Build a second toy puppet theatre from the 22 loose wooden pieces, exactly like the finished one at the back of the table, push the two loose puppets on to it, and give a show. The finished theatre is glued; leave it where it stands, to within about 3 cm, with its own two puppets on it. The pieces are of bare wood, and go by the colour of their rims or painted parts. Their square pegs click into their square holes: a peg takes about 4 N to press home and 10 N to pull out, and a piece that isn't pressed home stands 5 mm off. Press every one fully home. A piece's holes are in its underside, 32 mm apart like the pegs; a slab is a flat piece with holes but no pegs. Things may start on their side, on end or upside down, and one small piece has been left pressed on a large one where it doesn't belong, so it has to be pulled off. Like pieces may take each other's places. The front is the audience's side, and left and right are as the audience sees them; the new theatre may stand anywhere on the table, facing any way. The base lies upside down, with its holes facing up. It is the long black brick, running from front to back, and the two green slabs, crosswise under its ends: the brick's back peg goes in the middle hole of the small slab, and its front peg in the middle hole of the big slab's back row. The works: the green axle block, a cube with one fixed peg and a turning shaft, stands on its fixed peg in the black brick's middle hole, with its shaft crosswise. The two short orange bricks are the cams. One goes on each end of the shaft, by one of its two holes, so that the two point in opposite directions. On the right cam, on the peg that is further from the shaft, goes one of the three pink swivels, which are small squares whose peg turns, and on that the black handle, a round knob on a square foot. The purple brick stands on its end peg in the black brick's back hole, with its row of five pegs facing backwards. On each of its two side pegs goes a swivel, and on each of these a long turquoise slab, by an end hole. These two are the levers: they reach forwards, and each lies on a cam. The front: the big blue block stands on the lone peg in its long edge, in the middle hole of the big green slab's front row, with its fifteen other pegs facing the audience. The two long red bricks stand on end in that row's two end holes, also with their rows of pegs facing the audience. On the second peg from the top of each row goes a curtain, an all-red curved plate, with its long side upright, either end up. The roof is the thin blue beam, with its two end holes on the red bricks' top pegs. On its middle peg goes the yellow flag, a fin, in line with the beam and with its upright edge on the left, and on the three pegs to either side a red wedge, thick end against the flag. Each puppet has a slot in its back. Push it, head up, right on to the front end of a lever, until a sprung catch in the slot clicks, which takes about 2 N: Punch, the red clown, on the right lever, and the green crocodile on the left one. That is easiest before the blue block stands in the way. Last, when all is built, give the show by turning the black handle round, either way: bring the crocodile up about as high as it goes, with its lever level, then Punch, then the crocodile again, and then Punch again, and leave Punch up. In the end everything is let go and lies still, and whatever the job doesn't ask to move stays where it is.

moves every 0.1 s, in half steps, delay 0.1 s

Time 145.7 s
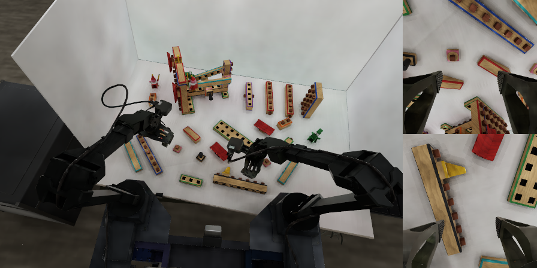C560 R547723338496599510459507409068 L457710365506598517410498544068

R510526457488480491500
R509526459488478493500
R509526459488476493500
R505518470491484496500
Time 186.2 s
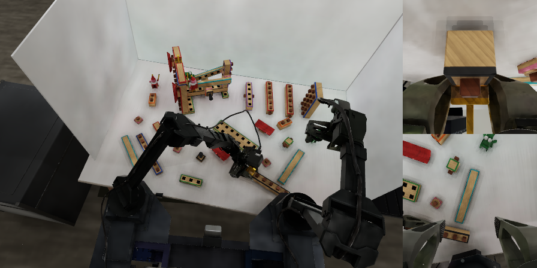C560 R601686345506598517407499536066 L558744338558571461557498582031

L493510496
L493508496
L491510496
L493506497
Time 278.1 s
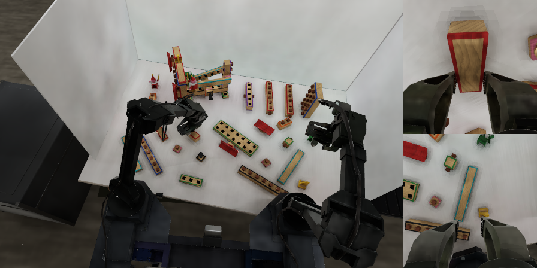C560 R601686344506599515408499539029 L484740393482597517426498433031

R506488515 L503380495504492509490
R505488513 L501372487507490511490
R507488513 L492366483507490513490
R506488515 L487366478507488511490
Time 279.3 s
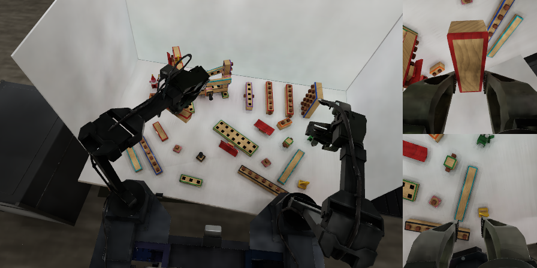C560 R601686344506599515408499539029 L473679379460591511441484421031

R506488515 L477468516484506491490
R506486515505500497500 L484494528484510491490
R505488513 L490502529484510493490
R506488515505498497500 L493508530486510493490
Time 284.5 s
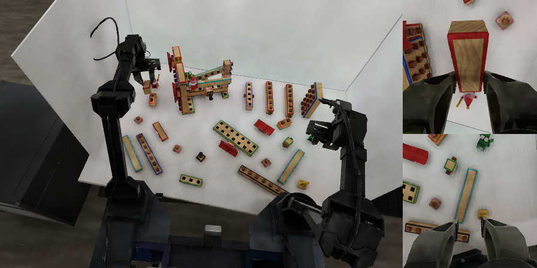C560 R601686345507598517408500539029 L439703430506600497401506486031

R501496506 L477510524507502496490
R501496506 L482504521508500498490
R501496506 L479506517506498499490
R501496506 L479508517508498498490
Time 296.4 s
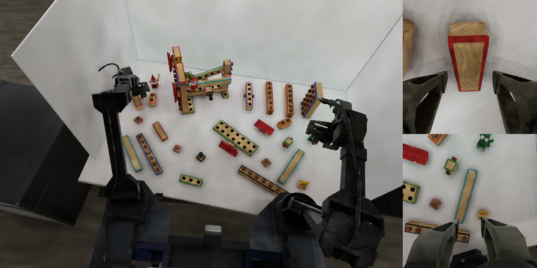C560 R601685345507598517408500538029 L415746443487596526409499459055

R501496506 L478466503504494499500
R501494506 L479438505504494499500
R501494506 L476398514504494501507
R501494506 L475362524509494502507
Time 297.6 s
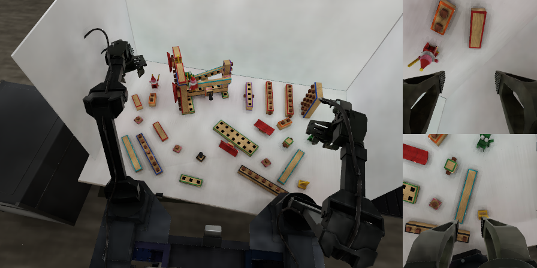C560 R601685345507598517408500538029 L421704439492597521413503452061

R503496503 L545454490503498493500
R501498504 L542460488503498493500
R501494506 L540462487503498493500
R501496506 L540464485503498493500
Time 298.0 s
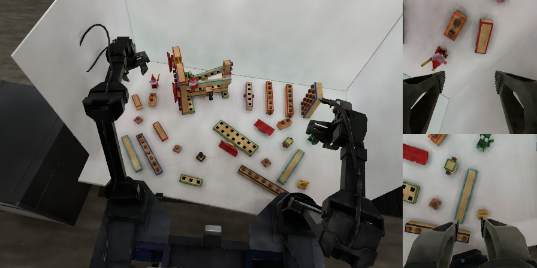C560 R601685345507598517408500538029 L427699437496598520414507449061

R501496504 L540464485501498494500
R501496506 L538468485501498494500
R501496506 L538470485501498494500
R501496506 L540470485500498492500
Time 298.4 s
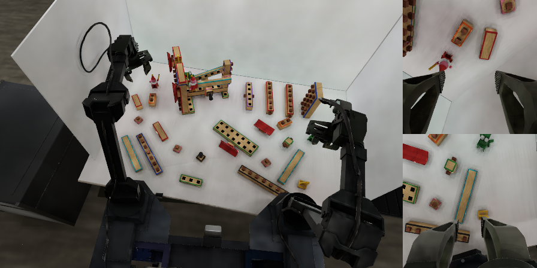C560 R601685345507598517408500538029 L431697434499598518416509446061

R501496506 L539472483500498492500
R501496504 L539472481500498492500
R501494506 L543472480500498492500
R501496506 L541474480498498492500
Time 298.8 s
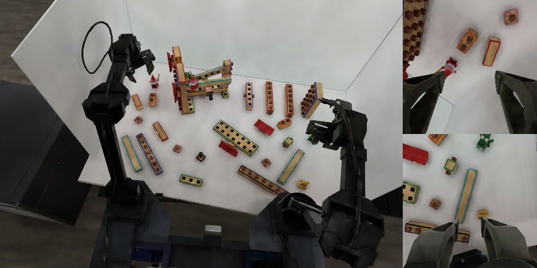C560 R601685345507598517408500538029 L436695431503599516418511444061

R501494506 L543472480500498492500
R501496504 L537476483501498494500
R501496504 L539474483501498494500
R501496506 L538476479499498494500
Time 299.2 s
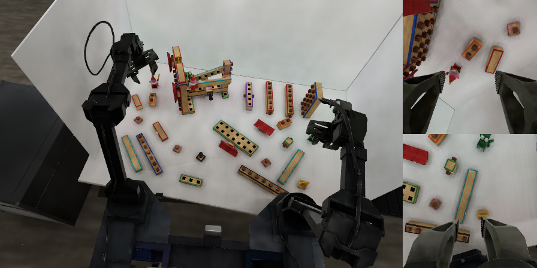C560 R601685345507598517408500538029 L441693429506599514420513442061

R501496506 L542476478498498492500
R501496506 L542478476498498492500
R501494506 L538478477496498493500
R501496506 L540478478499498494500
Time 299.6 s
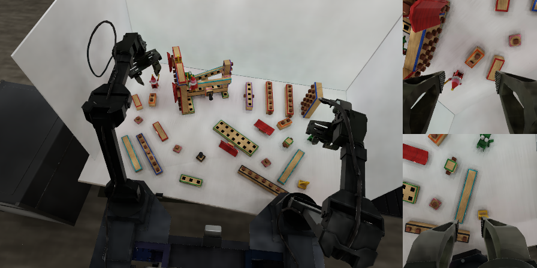C560 R601685345507598517408500538029 L445691425509599512422515439061

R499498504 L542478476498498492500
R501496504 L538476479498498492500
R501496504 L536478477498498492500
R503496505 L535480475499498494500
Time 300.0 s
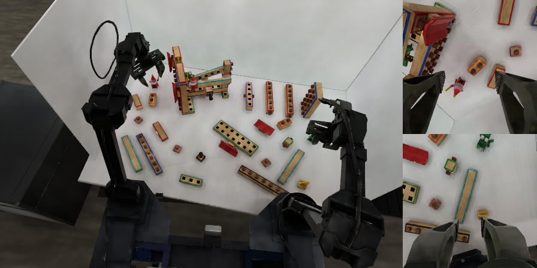C560 R601685345507598517408500538029 L450690422513599509424516437061

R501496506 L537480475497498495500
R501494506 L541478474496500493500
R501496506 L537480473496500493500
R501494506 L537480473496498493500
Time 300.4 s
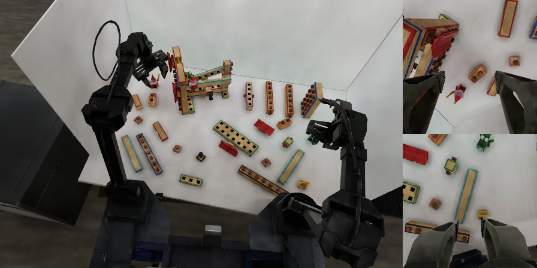C560 R601685345507598517408500538029 L454688418516599506426516435061

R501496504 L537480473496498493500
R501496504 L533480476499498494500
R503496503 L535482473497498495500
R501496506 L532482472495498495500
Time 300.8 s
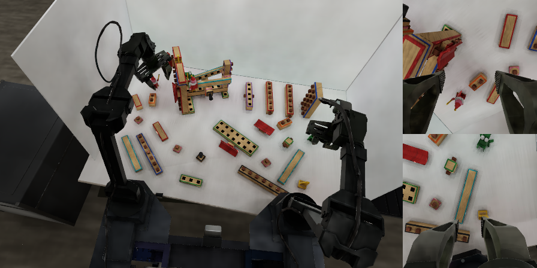C560 R601685345507598517408500538029 L459686415519598504428517433061

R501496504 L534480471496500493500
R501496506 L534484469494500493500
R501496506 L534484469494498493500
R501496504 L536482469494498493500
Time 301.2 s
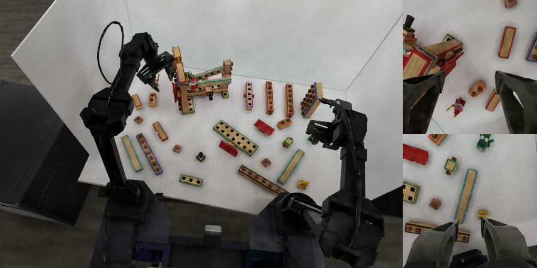C560 R601685345507598517408500538029 L463685411522598501430516431061

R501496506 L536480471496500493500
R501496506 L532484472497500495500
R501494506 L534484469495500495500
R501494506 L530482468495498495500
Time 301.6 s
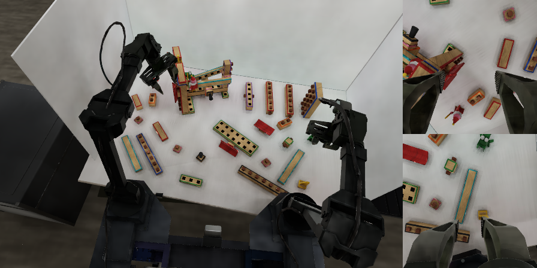C560 R601685345507598517408500538029 L467683407525597498432516429061

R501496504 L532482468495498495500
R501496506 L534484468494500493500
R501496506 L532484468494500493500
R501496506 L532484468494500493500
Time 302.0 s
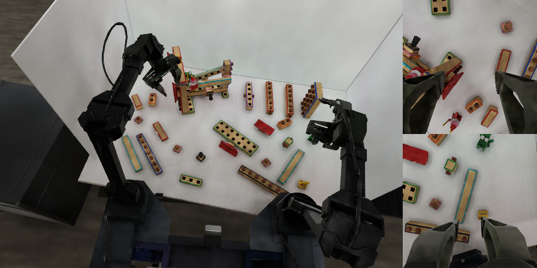C560 R601685345507598517408500538029 L471681402527596495433515427061

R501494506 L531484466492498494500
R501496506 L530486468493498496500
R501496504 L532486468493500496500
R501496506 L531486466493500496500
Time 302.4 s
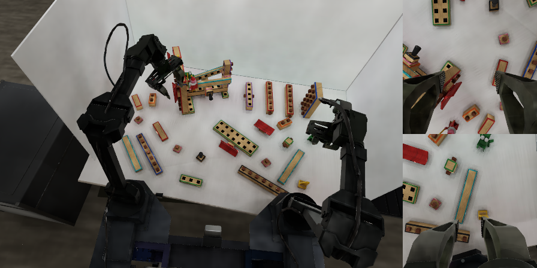C560 R601685345507598517408500538029 L474679398530595491435513425061

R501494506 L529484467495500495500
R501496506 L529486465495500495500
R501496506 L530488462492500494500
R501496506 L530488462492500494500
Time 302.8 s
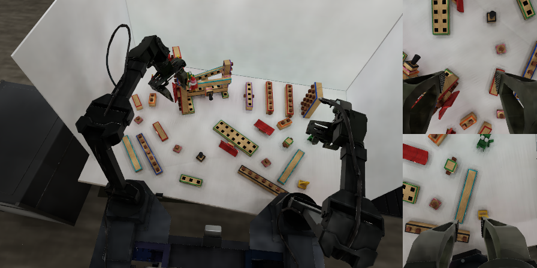C560 R601685345507598517408500538029 L478678393532594488437512424061

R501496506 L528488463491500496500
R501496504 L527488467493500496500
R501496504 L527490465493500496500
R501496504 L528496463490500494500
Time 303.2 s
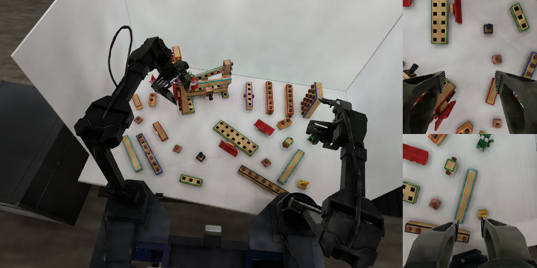C560 R601685345507598517408500538029 L481677389534593484438510422061

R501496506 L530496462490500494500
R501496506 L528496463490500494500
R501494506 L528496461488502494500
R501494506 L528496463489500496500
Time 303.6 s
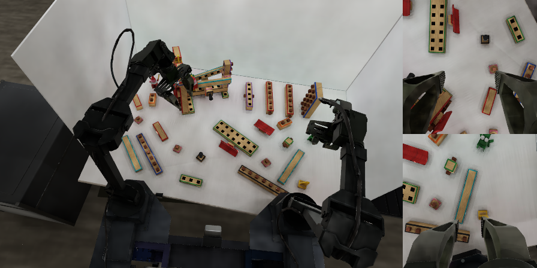C560 R601685345507598517408500538029 L484676384537591480439507421061

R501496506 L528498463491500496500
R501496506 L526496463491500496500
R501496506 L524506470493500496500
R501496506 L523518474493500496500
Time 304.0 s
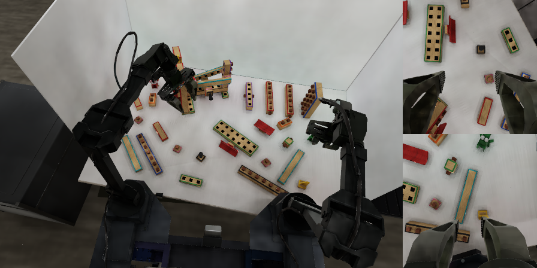C560 R601685345507598517408500538029 L488677379538589475440504420061

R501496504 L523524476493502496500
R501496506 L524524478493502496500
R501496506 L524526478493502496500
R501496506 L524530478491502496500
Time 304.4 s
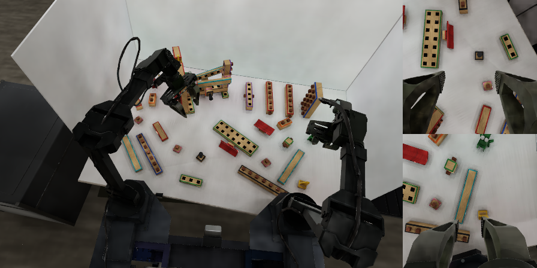C560 R601685345507598517408500538029 L490680376540587473440503420061

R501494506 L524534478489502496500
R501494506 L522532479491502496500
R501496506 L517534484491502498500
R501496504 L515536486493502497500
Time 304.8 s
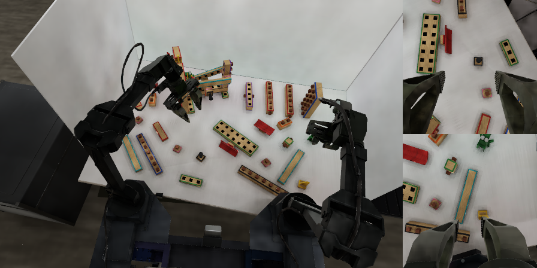C560 R601685345507598517408500538029 L493684374542586470441501419061

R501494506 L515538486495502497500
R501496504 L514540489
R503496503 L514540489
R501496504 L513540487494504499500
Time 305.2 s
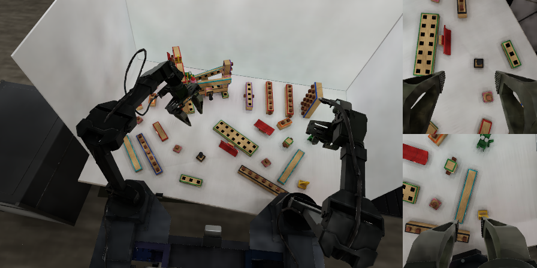C560 R601685345507598517408500538029 L494690373543585469441501419061

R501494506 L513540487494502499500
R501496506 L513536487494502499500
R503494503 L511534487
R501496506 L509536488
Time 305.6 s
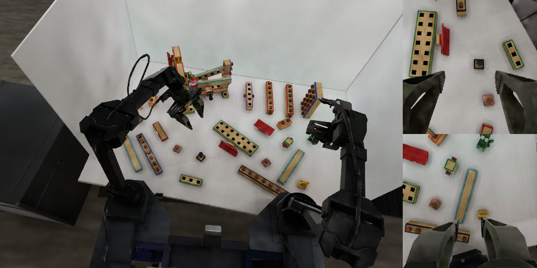C560 R601685345507598517408500538029 L495695373543584468441500419061

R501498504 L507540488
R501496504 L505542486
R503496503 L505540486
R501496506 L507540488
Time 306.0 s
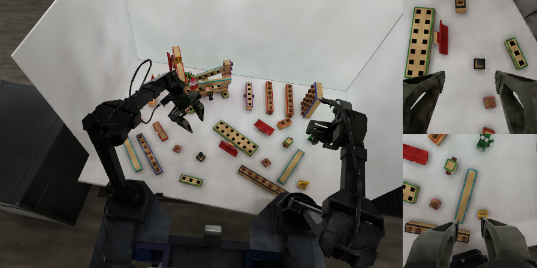C560 R601685345507598517408500538029 L495701373544584468441500419061

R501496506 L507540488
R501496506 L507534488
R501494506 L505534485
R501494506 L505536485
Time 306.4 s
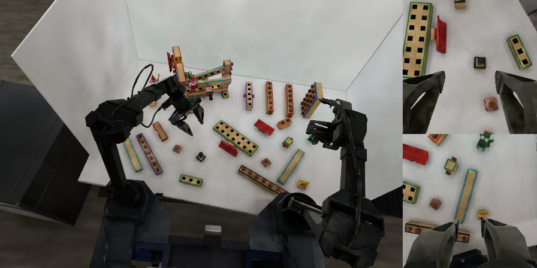C560 R601685345507598517408500538029 L495707372544584468441500419061

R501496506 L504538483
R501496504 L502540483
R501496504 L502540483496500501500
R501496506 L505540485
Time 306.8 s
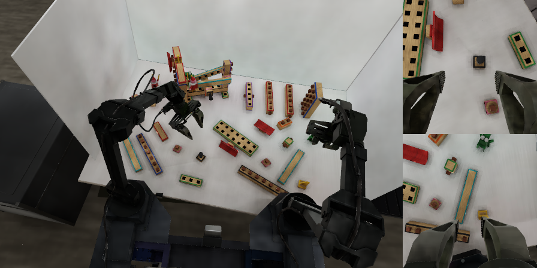C560 R601685345507598517408500538029 L494712371544584468441500419061

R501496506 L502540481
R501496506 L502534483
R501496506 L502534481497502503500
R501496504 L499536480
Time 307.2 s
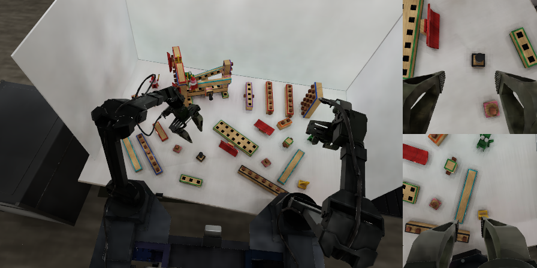C560 R601685345507598517408500538029 L494718371543584468441500419061

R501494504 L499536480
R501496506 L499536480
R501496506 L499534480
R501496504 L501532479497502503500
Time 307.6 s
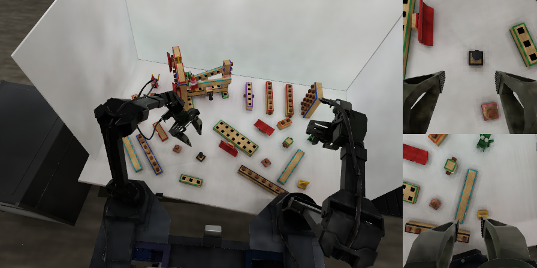C560 R601685345507598517408500538029 L493723369542585468441499419061

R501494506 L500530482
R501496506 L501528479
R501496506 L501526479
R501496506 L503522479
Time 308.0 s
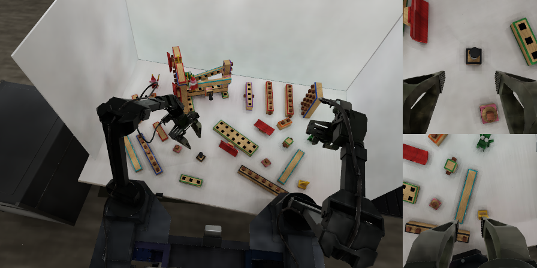C560 R601685345507598517408500538029 L492727368541585468441499419061

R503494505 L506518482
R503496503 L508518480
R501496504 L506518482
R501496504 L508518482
